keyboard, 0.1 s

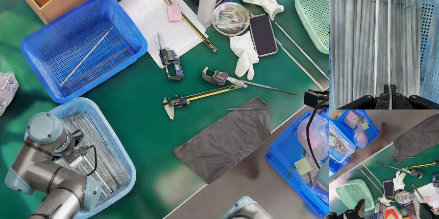R 370 825 311, 0 87 50, -100 1 -2, 88. L -296 1207 264, -3 100 4, -76 0 -65, 6. Camera 1257, 0 95 31, 100 0 0

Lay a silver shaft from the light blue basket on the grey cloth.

L> r12 x6
